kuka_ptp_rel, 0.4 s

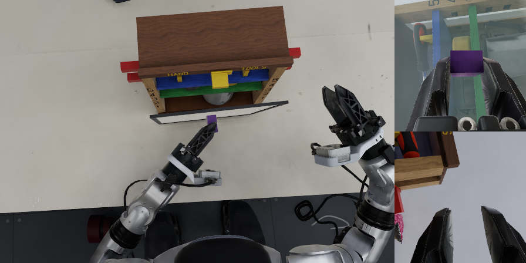R joints -10 -40 -35 -13 -14 -43 25, 282 -211 280, 78 54 31, -25 -18 95, 30. L joints -9 27 -27 -35 77 -4 -12, 262 -11 147, 72 -69 8, 16 5 -99, 26. Camera 138 26 831, 17 -1 -99, -8 -100 0

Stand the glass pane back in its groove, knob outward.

R: GRIP(29.0)
L: PTP_REL {A1 -2.29, A2 -0.13, A3 0.56, A4 4.30, A5 -0.96, A6 -0.80, A7 2.23}
L: GRIP(0.0)
